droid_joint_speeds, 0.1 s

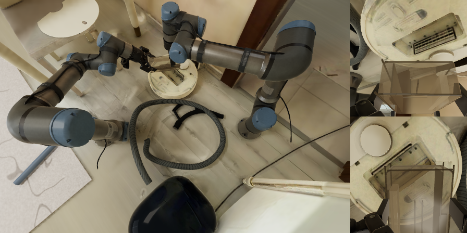R joints -24 -105 -81 -84 90 -210, 367 14 268, 0 0 -100, -100 -9 0, 78. L joints -98 -77 -127 -55 46 -108, 359 113 253, 6 -70 -71, 100 9 0, 87. Camera -264 13 1038, 34 0 -94, -5 -100 -1

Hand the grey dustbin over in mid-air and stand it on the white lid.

[0.00, 0.00, 0.00, 0.00, 0.00, 0.00, 0.23, -0.02, -0.02, 0.00, 0.03, 0.00, -0.02, 0.00]
